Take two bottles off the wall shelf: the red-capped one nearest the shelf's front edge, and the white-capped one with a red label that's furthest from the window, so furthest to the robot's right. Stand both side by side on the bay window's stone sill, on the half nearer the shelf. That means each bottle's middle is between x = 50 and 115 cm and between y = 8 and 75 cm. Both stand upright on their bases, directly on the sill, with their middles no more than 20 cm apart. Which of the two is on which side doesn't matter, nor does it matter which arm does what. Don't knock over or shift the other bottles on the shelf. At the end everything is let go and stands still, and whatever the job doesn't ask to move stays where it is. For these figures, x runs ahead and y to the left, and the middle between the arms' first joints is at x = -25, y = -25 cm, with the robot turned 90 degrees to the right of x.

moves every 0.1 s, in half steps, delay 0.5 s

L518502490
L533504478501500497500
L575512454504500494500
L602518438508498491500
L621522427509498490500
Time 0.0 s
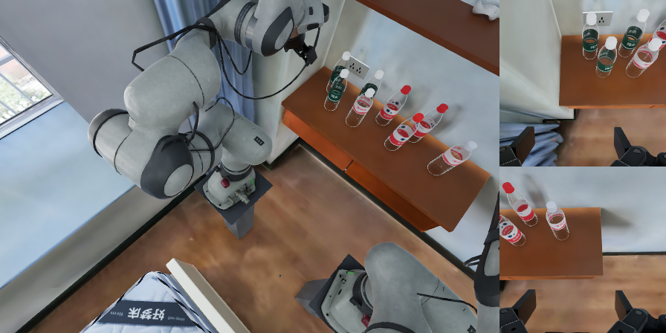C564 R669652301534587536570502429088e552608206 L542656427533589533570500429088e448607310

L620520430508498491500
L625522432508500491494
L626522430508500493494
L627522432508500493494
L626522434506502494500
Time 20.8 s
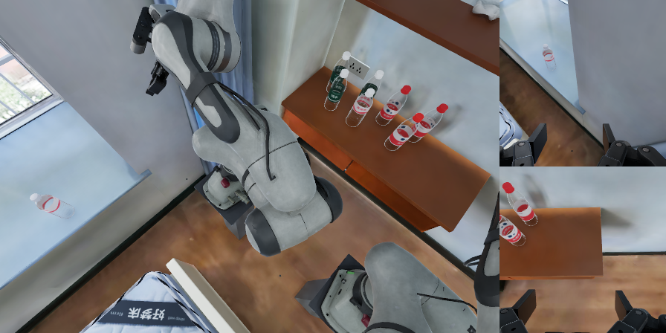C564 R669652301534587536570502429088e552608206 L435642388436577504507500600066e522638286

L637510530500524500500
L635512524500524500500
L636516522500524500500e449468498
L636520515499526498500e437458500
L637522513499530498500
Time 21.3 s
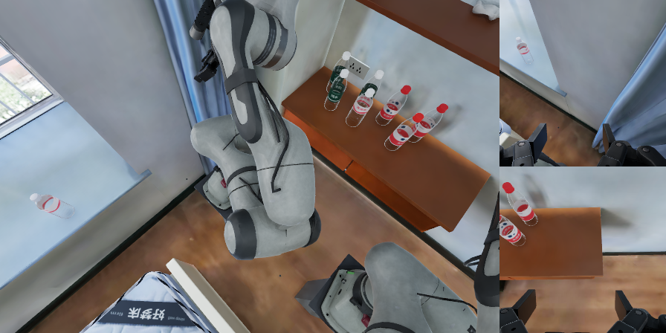C564 R669652301534587536570502429088e552608206 L470642398439577518529500596066e511641281

L635524511502530499500
L633526512503528501500
L635528511500528500500e501462515
L635528507500528500500e498454518
L633528501499530498500
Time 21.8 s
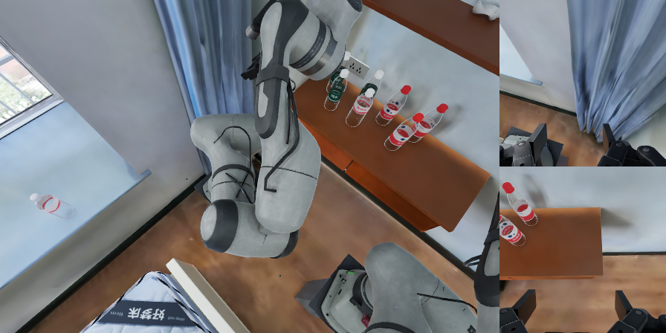C564 R669652301534587536570502429088e552608206 L506646403447578533553500585066e500635280

L633532499500530500500
L633532499500530500500
L634534497500530500500
L633534493499532498500
L632536489500534500500
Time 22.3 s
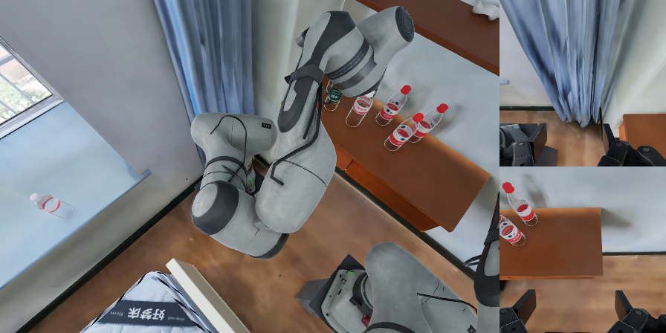C564 R669652301534587536570502429088e552608206 L541653404458578547575500567066e497627283

L630536484500534500500
L629536482500532500500
L630538477499532498500
L629540475499534498500
L628540472499536498500
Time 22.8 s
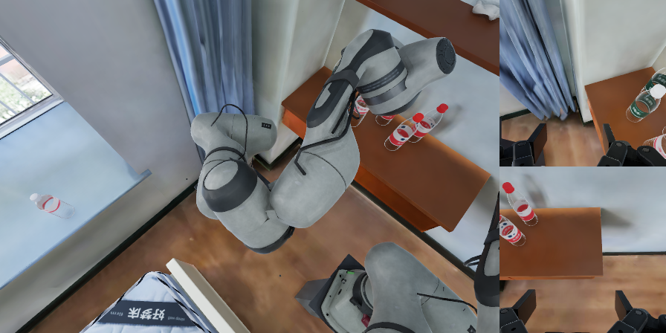C564 R669652301534587536570502429088e552608206 L576661402474578557591500541066e501620288

L624540468500536500500
L626540468500534500500
L626542468499534498500
L627544470497534499500
L626546472497534499500
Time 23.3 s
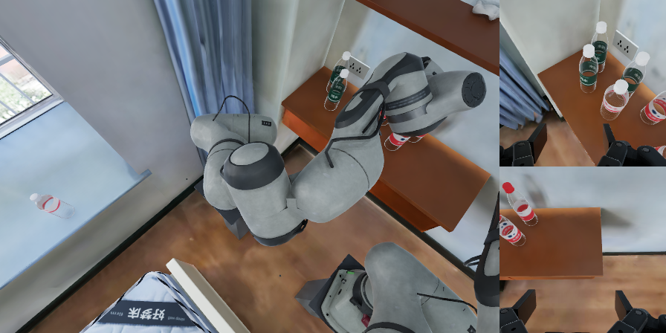C564 R669652301534587536570502429088e552608206 L609671394494578563600500509066e510616292

L613542483498528501500
L599540494499524498500
L565530505499514498500
L539520510
L515508508
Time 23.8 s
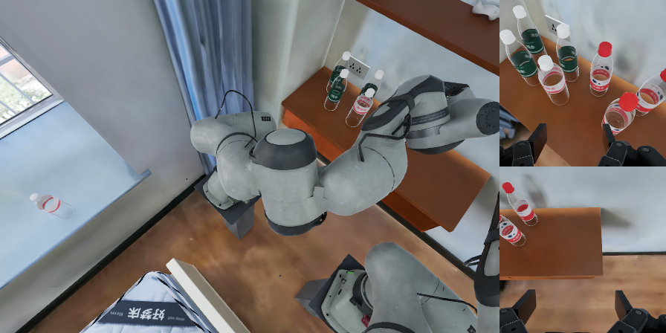C564 R669652301534587536570502429088e552608206 L641682385514578561597500477066e522615298

L509500501
hold
hold
hold
L504508518
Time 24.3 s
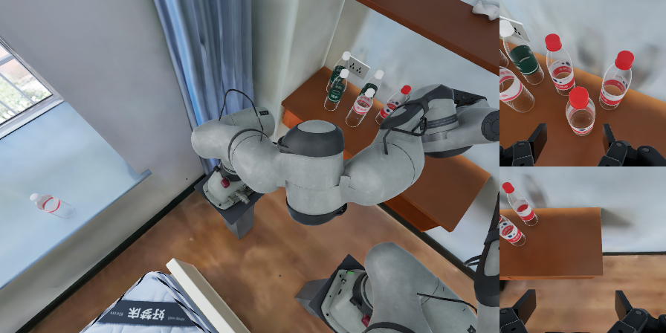C564 R669652301534587536570502429088e552608206 L656689385521578559594500466066e532618304

L510518535
L519532555
L524538559
L521534550500502500488
L517528537500502500488
L513518519500500500460
L510512511500500500460
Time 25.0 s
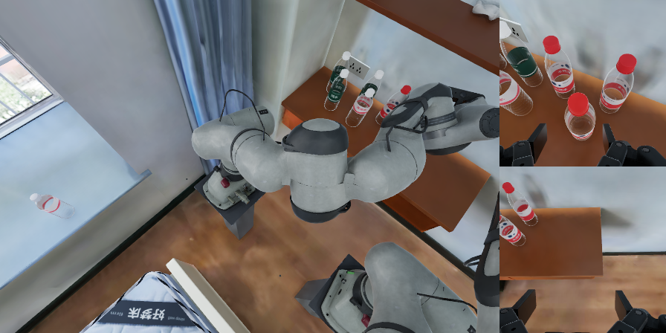C564 R669652301534587536570502429088e552608206 L657692391521578559594500467066e536619306

L506504506500500500460
L503500503499500498460
L502500499499500498467
L502500499500500500469
L500500500500500500469
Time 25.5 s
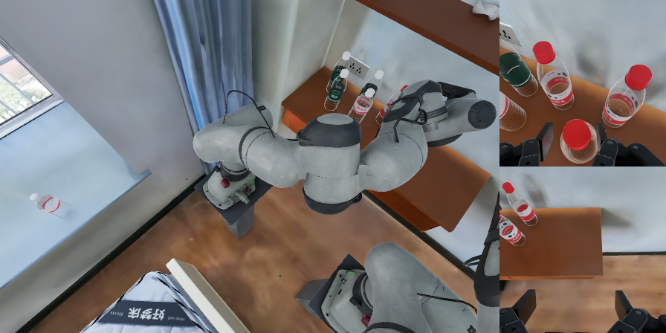C564 R669652301534587536570502429088e552608206 L661699400521578559594500466043e543621310

L500500500500500500469
L494484502
L488468502500496500490
L450446508500484500490
L415434512500474500490
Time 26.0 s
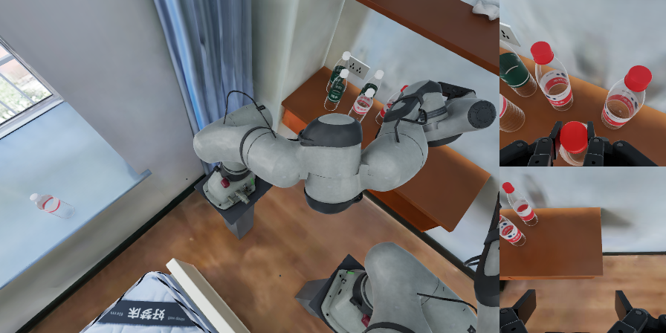C564 R669652301534587536570502429088e552608206 L661699400521578559594500466031e542621310

L382444514503468501490
L376456514502466499490
L375466519502466499490
L376466521502466499490
L374464519503466501490
L375464517503466501490
L377462516503466501490
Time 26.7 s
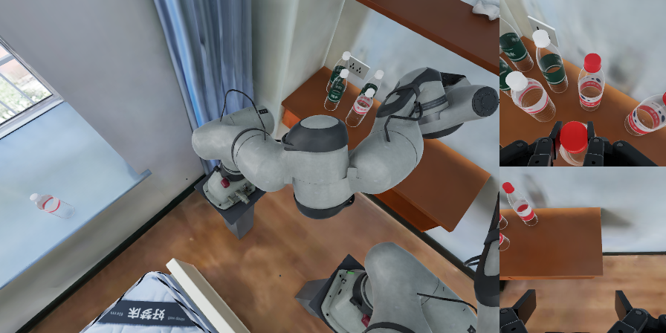C564 R669652301534587536570502429088e552608206 L639687403507579561599500489031e532617304

L375460519503468501490
L377454516503470501490
L376450514502470499490
L376448514502470499490
L378446514503472501490e468524475
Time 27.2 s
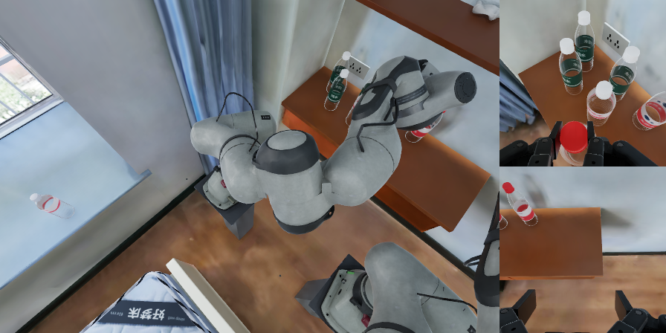C564 R669652301534587536570502429088e552608206 L607680408487579560598500521031e520617296

L383448510503474501490
L389448508503476501490
L420462506500484500490
L449472505500490500490
L482486502
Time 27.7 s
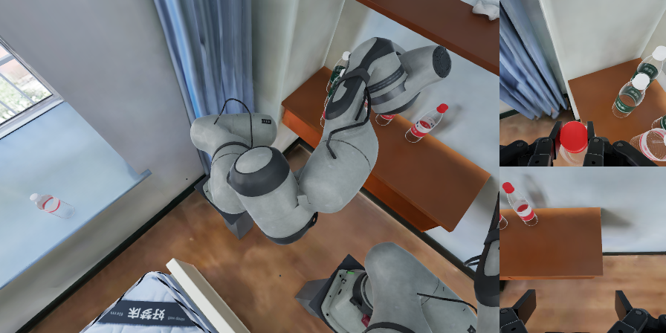C564 R669652301534587536570502429088e552608206 L574670412471579554588500547031e510619291

L492488501
L499492503
L499492503
L499492503
L499492503
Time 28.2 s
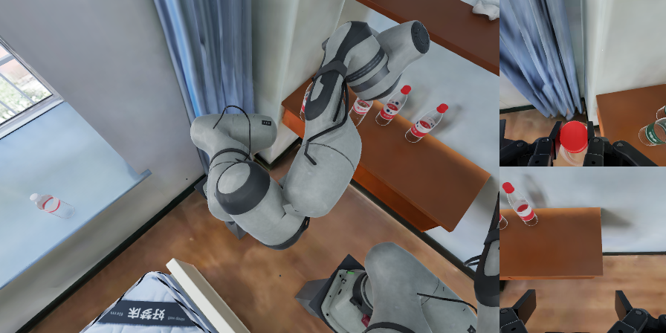C564 R669652301534587536570502429088e552608206 L557663413464579549581500559031e506622287

L500494500
hold
hold
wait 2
L482492502501496502490
L463486502501492502490
